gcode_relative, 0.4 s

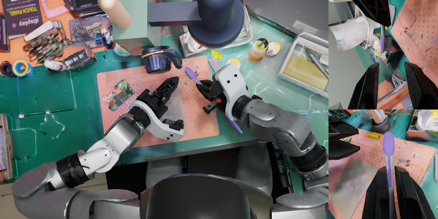R 230 10 60, 46 71 -53, 61 -69 -40, 7. L 229 69 77, 64 -53 -56, -37 44 -82, 28. Camera 154 -12 865, 3 13 -99, 0 -99 -13

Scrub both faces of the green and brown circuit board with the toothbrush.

T1 G91 G1 X-5.6 Y-13.3 Z-0.5 A-5.4 B-2.5 C3.7 S0.0
T2 G91 G1 X-6.8 Y22.3 Z4.8 A-5.9 B6.9 C5.6 S61.6
